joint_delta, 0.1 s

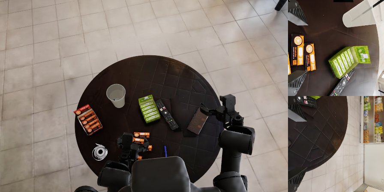R joints 4 -13 -22 -139 12 75 49, 479 -348 175, 78 20 -59, 24 -97 -2, 108. L joints 25 1 -22 -147 -10 75 3, 347 72 56, 66 -16 -74, -24 -97 0, 108. Camera 32 24 1210, 44 -2 -90, -9 -100 -2

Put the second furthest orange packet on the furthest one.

L504500489509533493541500
